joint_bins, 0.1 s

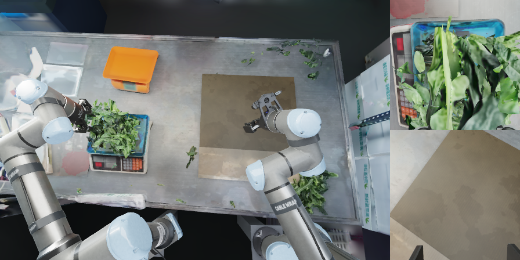R joints -67 -85 -101 -62 93 -7, 549 -199 336, 32 19 -93, 50 -86 0, 87. L joints -57 -100 -78 -92 90 -52, 545 508 334, 0 0 -100, 100 -8 0, 53. Camera 298 6 1137, 25 6 -97, 1 -100 -5

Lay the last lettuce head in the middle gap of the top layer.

128 128 128 128 128 128 254 128 128 128 128 128 128 156
